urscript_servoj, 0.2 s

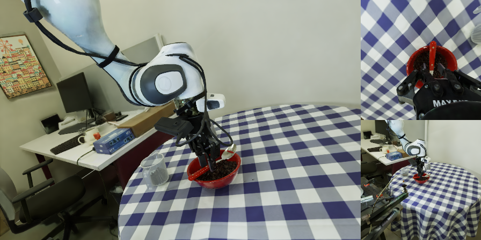R joints 4 39 -15 -116 19 150 0, 563 -120 65, -5 3 -100, 43 90 0, 38. Camera 133 -399 382, 76 57 -30, 49 -82 -31
servoj([0.0641, 0.6819, -0.2617, -2.0207, 0.3402, 2.6107, 0.0035])
rq_move(139)

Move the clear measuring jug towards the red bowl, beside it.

servoj([0.1020, 0.5690, -0.2857, -2.0780, 0.2991, 2.5641, 0.0260])
